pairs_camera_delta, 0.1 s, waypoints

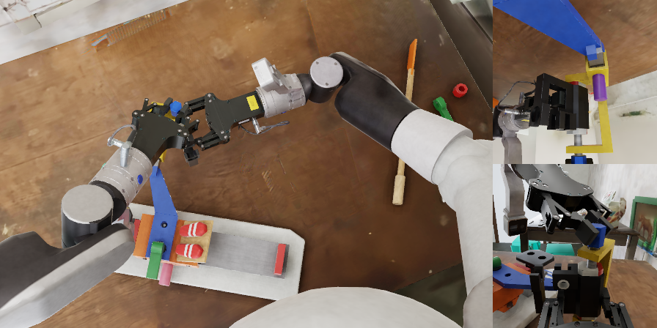R -101 -61 894, -93 34 -13, -36 -91 21, 46. L -112 -84 809, 31 -61 73, -92 -38 7, 19. Camera 979, 0 -28 -96

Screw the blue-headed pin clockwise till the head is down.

R: position x=+0 y=+0 z=+0 grip=-45 | L: position x=-1 y=+0 z=-1 rotation rx=+0.2 ry=+0.6 rz=+0.3 grip=-6
